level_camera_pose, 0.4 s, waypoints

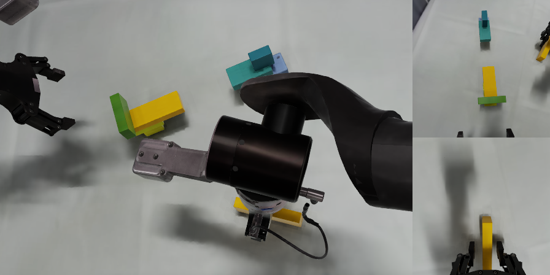R -97 673 146, -14 99 4, 30 0 95, 34. L -349 560 285, 38 92 11, 29 0 -96, 69. Camera 710, -24 91 34, 97 25 0
R476668286486599504530500595034 L413640321538592511529500404069

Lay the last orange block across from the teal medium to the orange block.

R476671287487599505530499596021 L398632323539591513531500405071
